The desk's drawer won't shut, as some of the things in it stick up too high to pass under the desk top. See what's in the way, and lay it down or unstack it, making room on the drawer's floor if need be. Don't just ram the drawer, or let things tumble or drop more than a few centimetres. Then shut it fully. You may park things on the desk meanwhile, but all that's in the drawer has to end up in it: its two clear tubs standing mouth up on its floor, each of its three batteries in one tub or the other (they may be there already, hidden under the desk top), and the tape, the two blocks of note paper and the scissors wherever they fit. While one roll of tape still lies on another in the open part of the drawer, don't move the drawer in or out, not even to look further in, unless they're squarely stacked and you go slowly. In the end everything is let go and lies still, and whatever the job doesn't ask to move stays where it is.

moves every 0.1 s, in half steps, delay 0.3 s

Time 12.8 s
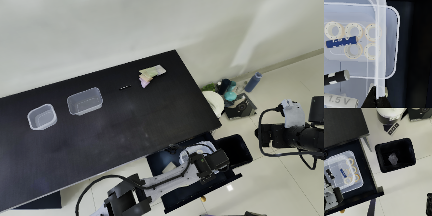C561 R588638306495590544600503506094 L546707286528595513543500410002

R480518491500498500500 L429422481502444496498
R469524487500496498500 L425438481502440498498
R459526482502492496493 L423448481504440498498
R455526480504490492493 L425452483506438496498
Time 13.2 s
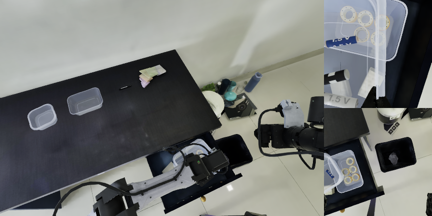C561 R588640306494590543600503507094 L538698284524595517560499420002

R453534478502482490492 L427454485510438494498
R451538478499478486500 L429454487512438493498
R451540478497472484494 L433456489514438491498
R451542478497466482500 L434458491516438491498
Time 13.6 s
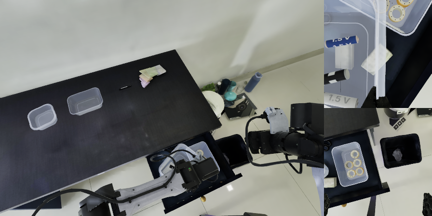C561 R580646303492592539599502515087 L525699279514597519578501437002

R453542478497464482494 L434460491516438491498
R453542478497460482500 L434462493518438491498
R451542478499458482494 L432464491520438491498
R451542478499458484500 L430466491520440491498
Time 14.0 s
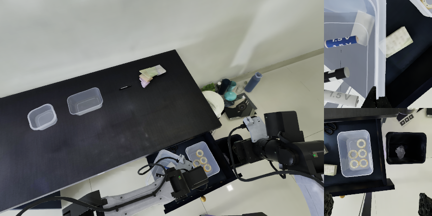C561 R570654299492594533595497532079 L512700275505597523591505460002

R451544476497456484494 L428468491522440491498
R451542476497456486500 L428470491522440491498
R449544478497456486500 L428472491524440493498
R449548478495454486500 L428474491524440493498
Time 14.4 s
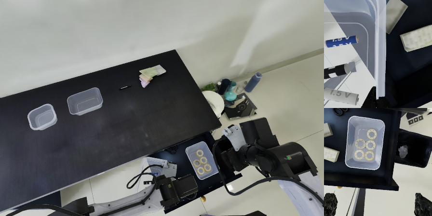C561 R561663295492596526585493552072 L500701271497596526599507485002

R449554478495454486500 L424474491526442495498
R449558480493454486500 L419476490524446495498
R451564480491454488500 L424476491522456497498
R451564482491454488500 L430478493520464499498
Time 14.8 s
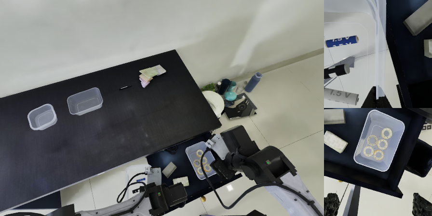C561 R551670290491597521570491571070 L488702268490595530599507511002

R453566482494452490500 L446488498518474499498
R451566480492450492500 L458498502516482499498
R453570482492450494500 L474500507514488499498
R453572482492450496500 L495496512516492495498
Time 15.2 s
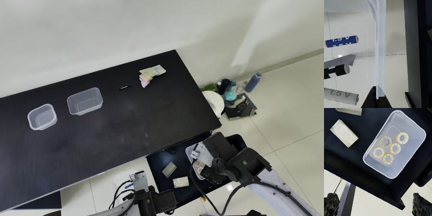C561 R543680287493599515551491586070 L477704265485593532595505530002

R455576480490448498500 L509486516516494493498
R455576478488448501500 L509480516514494493498
R457576480488446501500 L505478516514496495498
R459578480488446503500 L503478514512496497498
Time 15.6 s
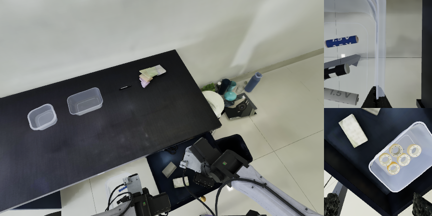C561 R536690285495599510529492595069 L472707263481593532594507534002

R463580480488448505500 L503478514512496497498
R465582480490452504500 L501478514512496497498
R467584479490460504500 L503480512510496498498
R471582479492468504500 L502482508508498498498
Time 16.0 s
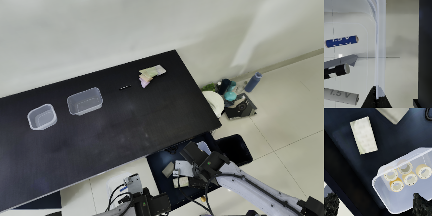C561 R531703283495600504506497600069 L473708263482593533594505535002

R479558483494478504500 L502484506
R483550485494484504500 L502488502
R483546487496490504500 L500492500
R489550482494492502500 L500496500
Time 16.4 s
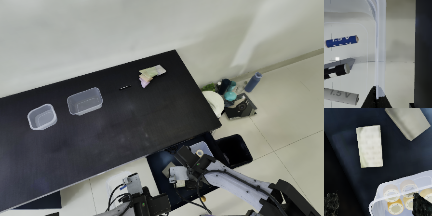C561 R527715281495600500489499599069 L473706265483591537593503537002

R495540478492492500500
R495532480492494502500
R495528480492494502500
R499530478492494500500
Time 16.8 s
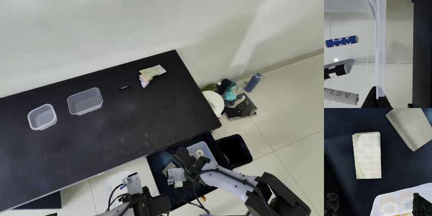C561 R525722282493600501486498599069 L473705265483591538593502537002

R501532476490494498500
R501528476490494498500
R501526476490494498500
R503526474492496498500
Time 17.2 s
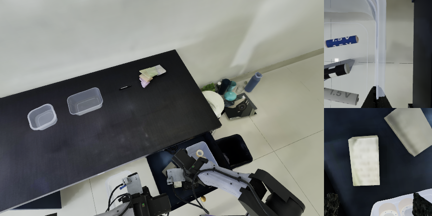C561 R524725283492600502486497599069 L473705265483591537593502537002

R503524474490496498500
R505520472490496498500
R505516474490496498500
R505512474490496498500
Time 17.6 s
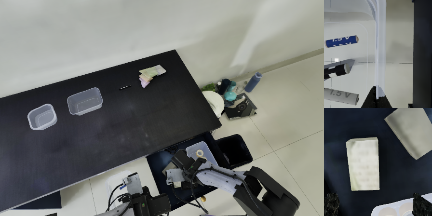C561 R523727283492600502485497599069 L473705265483591537593502537002

R507512474490496496500
R507512474490496496500
R507512476492496496500
R507508482494498498500
